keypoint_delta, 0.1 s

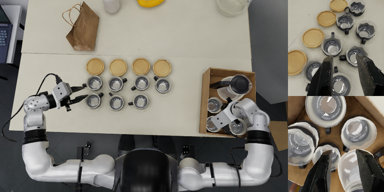R 323 752 69, 4 100 2, -58 1 82, 26. L -243 684 139, 74 56 38, 47 -1 -88, 26. Camera 896, -1 98 18, 100 1 0

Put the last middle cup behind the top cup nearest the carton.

R526501489500501494496501502 L500500500502500496498500504
